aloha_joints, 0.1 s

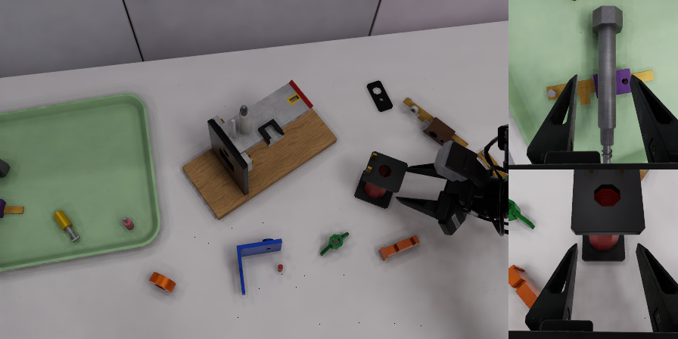R joints -3 103 -46 0 49 -50, 337 -227 59, 43 75 -51, 86 -51 -1, 47. L joints 24 112 -81 29 -24 35, 405 433 71, 54 -19 -82, -34 -94 0, 42. Camera 71 47 912, 36 -5 -93, -14 -99 0
[0.427, 1.948, -1.406, 0.505, -0.417, 0.607, 0.45, -0.058, 1.797, -0.804, -0.003, 0.852, -0.872, 0.51]

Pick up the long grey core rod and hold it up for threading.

[0.404, 1.980, -1.355, 0.422, -0.426, 0.582, 0.43, -0.058, 1.797, -0.804, -0.003, 0.852, -0.872, 0.52]
